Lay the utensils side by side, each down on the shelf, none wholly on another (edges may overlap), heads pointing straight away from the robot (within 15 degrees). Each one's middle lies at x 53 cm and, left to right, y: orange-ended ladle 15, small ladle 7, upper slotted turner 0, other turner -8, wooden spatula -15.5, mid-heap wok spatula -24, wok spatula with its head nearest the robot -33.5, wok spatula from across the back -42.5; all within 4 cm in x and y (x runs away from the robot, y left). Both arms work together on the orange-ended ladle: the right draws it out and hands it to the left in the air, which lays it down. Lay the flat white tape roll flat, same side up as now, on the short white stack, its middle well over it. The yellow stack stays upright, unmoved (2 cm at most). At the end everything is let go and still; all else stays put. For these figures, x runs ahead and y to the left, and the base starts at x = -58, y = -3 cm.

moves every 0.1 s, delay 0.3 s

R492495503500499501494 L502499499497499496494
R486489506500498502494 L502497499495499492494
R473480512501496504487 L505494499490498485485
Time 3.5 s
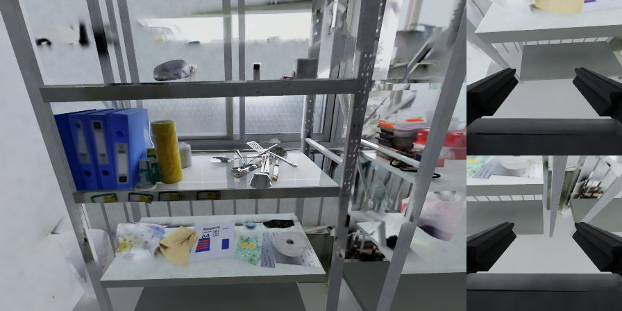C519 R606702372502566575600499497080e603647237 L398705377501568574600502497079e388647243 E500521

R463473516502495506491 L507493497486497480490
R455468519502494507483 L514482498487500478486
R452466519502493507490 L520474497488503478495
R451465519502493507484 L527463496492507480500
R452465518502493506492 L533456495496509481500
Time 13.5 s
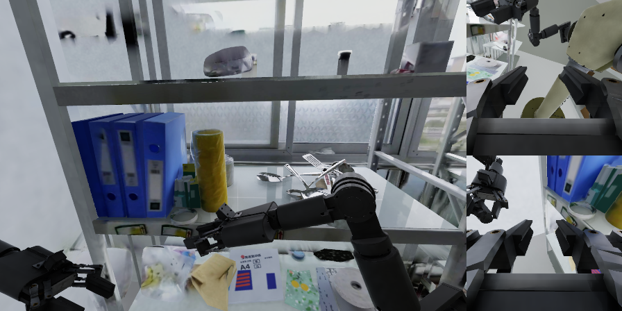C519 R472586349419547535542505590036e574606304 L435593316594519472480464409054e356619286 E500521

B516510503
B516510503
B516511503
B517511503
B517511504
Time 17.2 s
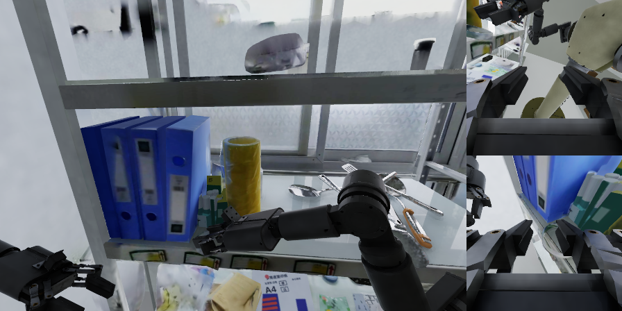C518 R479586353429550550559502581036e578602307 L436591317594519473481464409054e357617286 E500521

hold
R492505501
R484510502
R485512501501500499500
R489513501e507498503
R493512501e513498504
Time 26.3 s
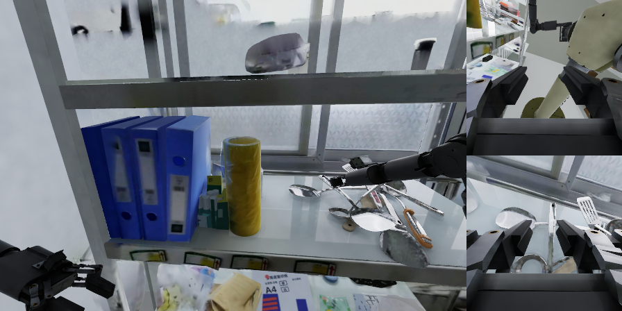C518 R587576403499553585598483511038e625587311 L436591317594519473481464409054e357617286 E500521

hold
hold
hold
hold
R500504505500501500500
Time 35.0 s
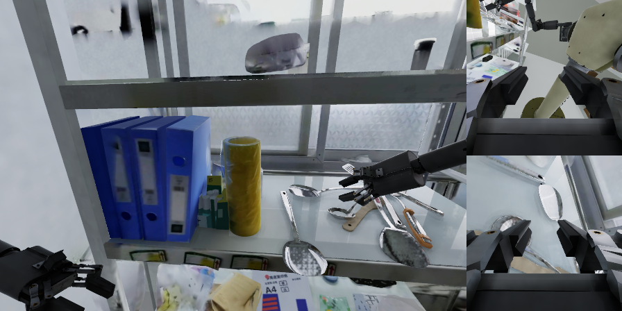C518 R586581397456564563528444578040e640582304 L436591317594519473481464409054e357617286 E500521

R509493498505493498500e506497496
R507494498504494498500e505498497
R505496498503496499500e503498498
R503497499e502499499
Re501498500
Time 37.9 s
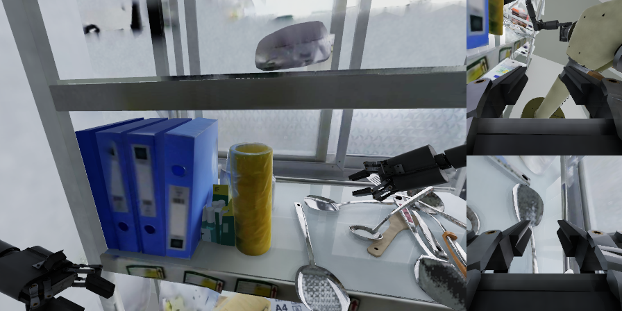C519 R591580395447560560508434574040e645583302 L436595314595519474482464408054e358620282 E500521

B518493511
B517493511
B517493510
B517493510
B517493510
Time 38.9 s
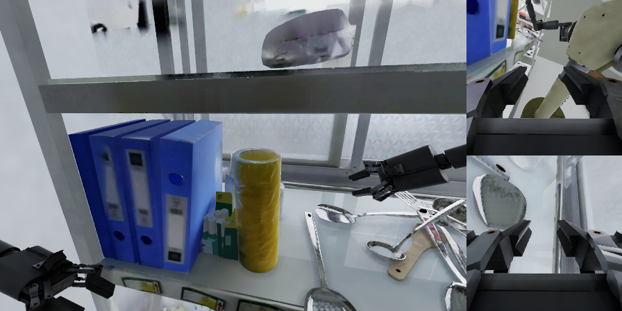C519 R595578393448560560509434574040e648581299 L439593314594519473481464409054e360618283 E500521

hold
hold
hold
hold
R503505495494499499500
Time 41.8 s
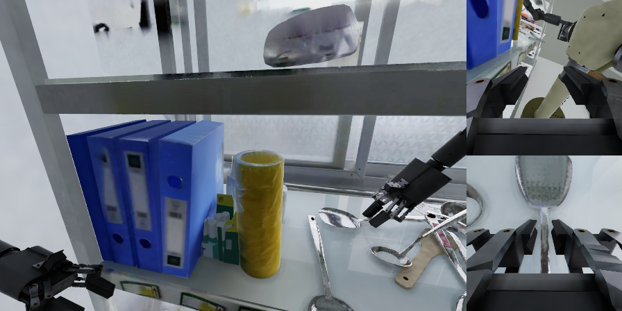C518 R599595378447584512505489599022e636557309 L436590316594519473481464409054e358615284 E500521

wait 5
R500500508502500500490
R501499517504500499490
R501498521505500499490
R500498523505500500490
R498497523506500500490
R495497523507500500490
R490496524508500500490
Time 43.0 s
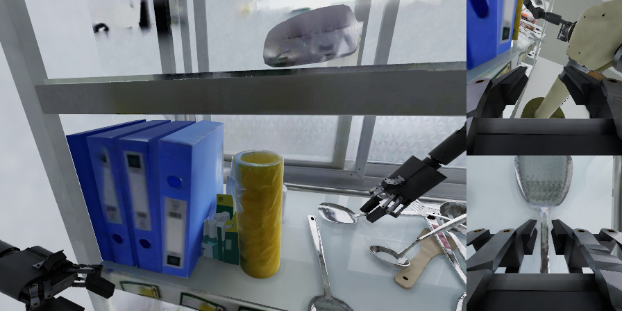C518 R601594385448584517505483598022e634554310 L436590316594519473481464409054e358615284 E500521

R486495524509500500490
R482494524510500500490
R479495524510500499490
R479492523511500499490
R479490522512500500490
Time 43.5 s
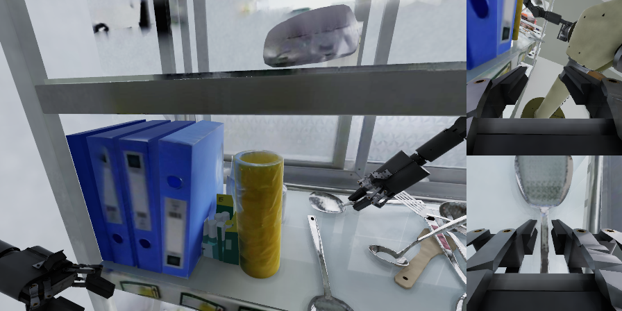C518 R597592397448581527504470595022e630553311 L436590316594519473481464409054e358615284 E500521

R487481518514500501490
R494473514516499502490
R506467510517502501490
R515464508516505501490
R530470505513511499490
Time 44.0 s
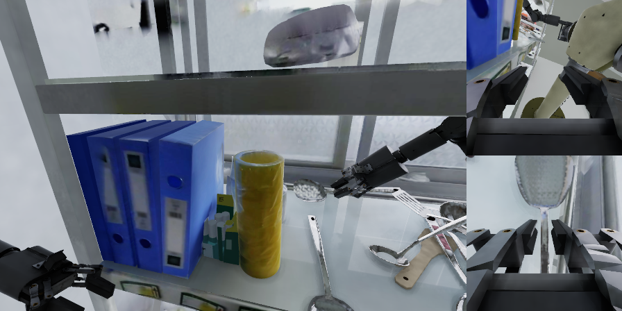C518 R586585409448572546503448585022e631563312 L436590316594519473481464409054e358615284 E500521

R541476504511518498490
R547483503509521496490
R550487502507523496490
R538491501505518497490
R526495501503511498490
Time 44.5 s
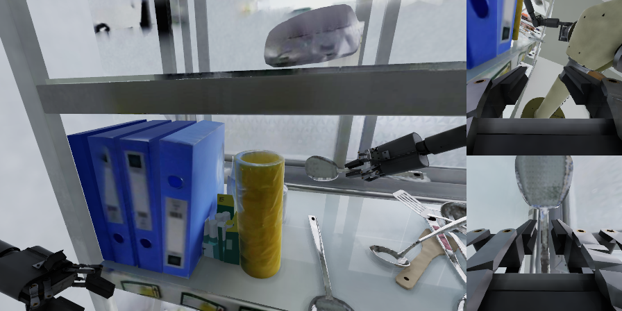C518 R600569412462558572518428567022e641571305 L436590316594519473481464409054e358615285 E500521

R512498501501505499490
R503499500
R500500500
hold
hold
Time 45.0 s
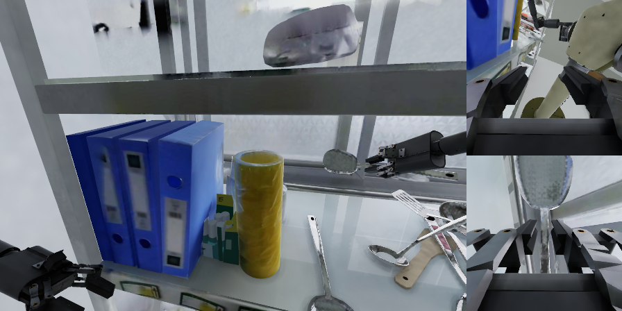C518 R615565413482554582529424557022e647573301 L436590316594519473481464409054e358615284 E500521

B497502495
B493505490
B490509486
B488511484
B487513483
B487513483
B487513483
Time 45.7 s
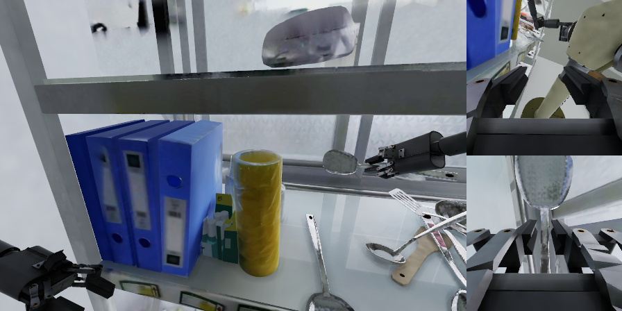C518 R615566412482555582529424557022e647573300 L436590315594519473481464409054e358615285 E500521

B487513482
B487513482
B488513482
B491509487
B494506492
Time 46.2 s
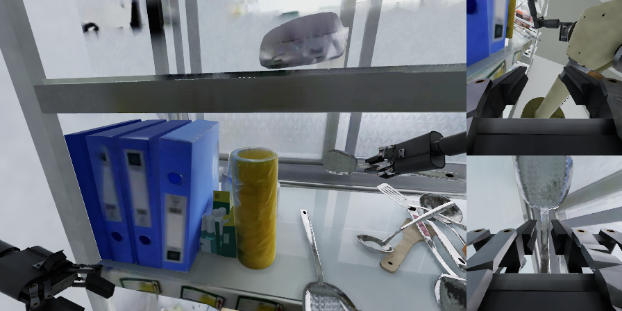C519 R617571413483555582530424557022e648578301 L438595317594519472481464409054e359621286 E500521

hold
hold
hold
hold
hold
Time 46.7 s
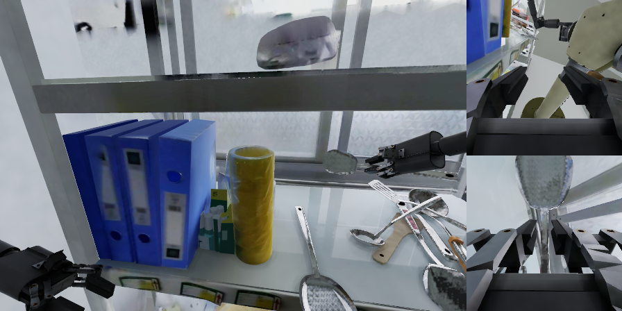C518 R615569411483555582530424557022e647576299 L436593316594519472480464409054e357618286 E500521

R510501496501505500490
R520502493501510499490
R537503488502517497490
R549504483502523496490
R557505480502527496490
R560504479503529496490
R561504478503529495490
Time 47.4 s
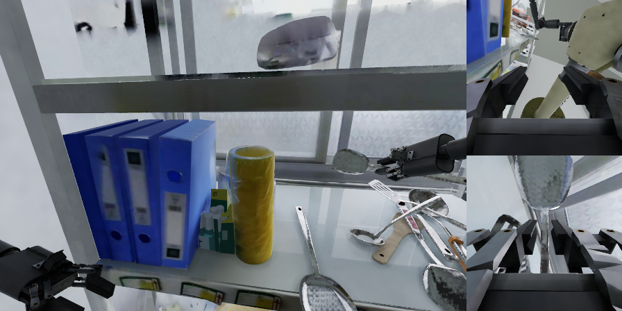C519 R627568406499553585539422549022e651576295 L437592314594519473481464409054e359618283 E500521

R560505478503529495490
R560504478503529496490
R559504477503529496490
R554507477502526499490
R549509477502524501490
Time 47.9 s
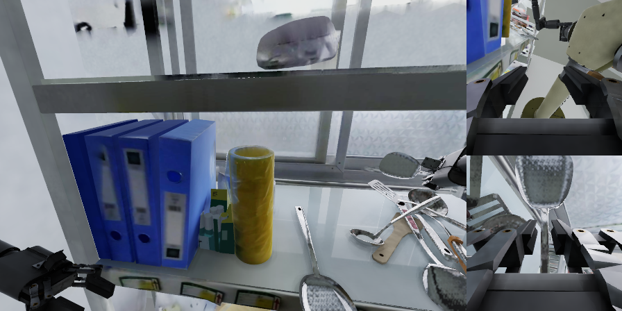C519 R659571394548547574552417519022e653578293 L437592314594519473481464409054e359618283 E500521

R538515475502520508490
R527522474501515514490
R517528473501509521490
R509532472502506526490
R504529477503503526490
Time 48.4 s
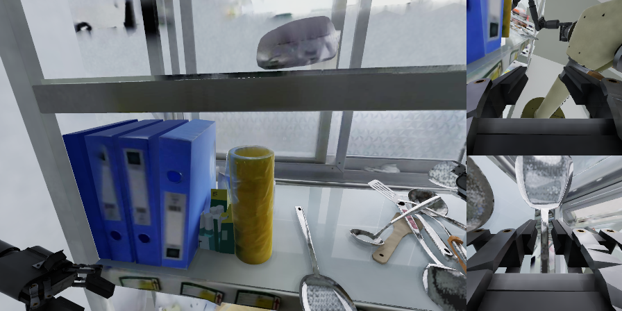C519 R683577382572549549560420493022e652579294 L437592314594519473481464409054e359618283 E500521

R502526482503502525490
R500521489503501524490
R498517494504499522490e514502485
R498512497503499517490e511502487
R499508498502500512490
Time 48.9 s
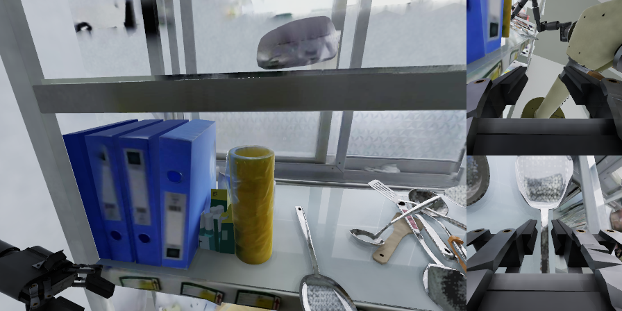C519 R686591370547574547588455483022e659581287 L437592314594519473481464409054e359618283 E500521

R499504500501500506515
R500502500500500502515
R500500500500500500514
R500500500500500500506
hold
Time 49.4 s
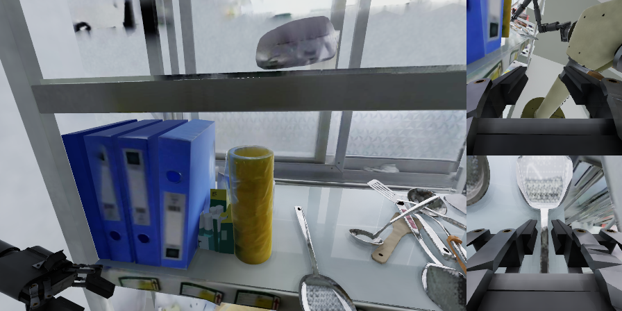C519 R685596369529581551596477482026e663582282 L437592314594519473481464409054e359618283 E500521

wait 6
R496492501505497500500
R492484502509494500500
R486478504512490497500
R481473506514486495500
R477474507511483489500
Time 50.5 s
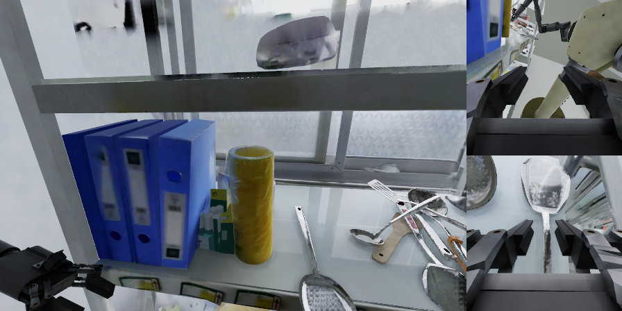C519 R684594369527578556596478484034e664583281 L437592314594519473481464409054e359618283 E500521

R474476509508481484500
R471477511506480481500
R470477511506480480500
R470477511506479481500
R470478511506479481500
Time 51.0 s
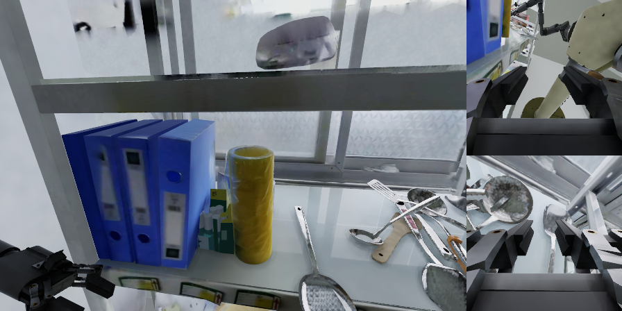C519 R674581373521563575593464504034e666587275 L437592314594519473481464409054e359618283 E500521

R467482509504478484500
R464486507502477486500
R462492506501476489500
R459497504499475491500
R456504502496474494500
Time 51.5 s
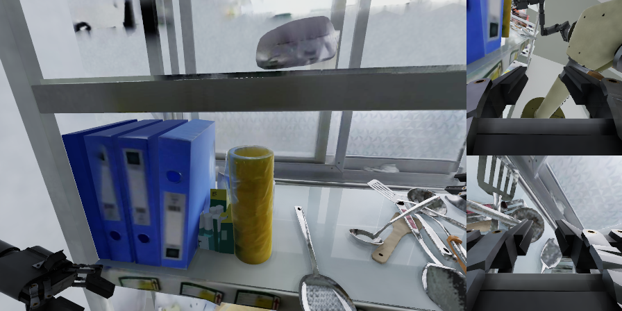C519 R656569379505549587564431535034e668587273 L437592314594519473481464409054e359618283 E500521

R454508501494473497500
R452510500493472498500
R451509499493472497500
R454510496491473497500
R457511494490473498500
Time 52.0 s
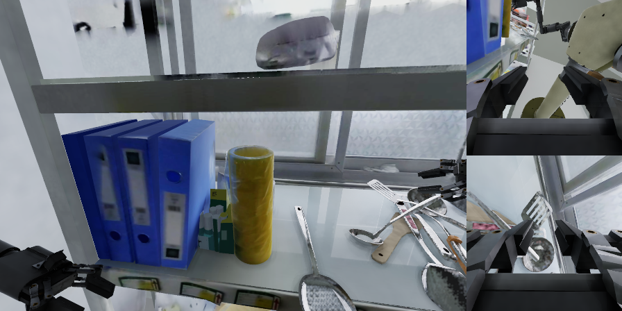C519 R636570381475554580533427559034e666583277 L437592314594519473481464409054e359618283 E500521

R468514485486476499505
R478517477482479499505
R489519470480482498508
R495520466479485498506
R498515474483490499506
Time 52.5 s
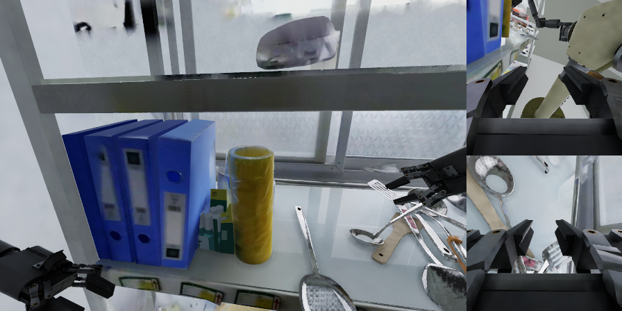C519 R613578377442569543491442581035e654570294 L437592314594519473481464409054e359618283 E500521

R498509482488493499500
R499504492495496499500
hold
hold
hold
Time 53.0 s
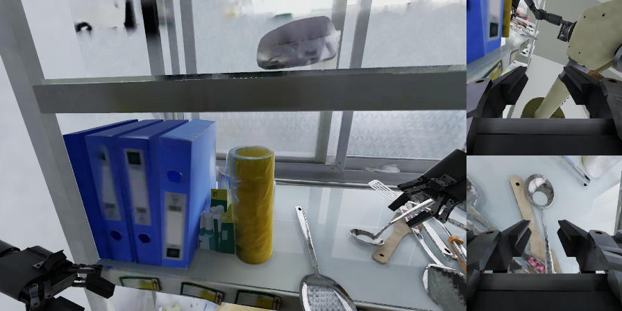C519 R611587364438578509472467590041e645556301 L437592314594519473481464409054e359618283 E500521

R497506504500500499500
R494512509500500497500
R494514507
R496514503
R497514501
R497512501
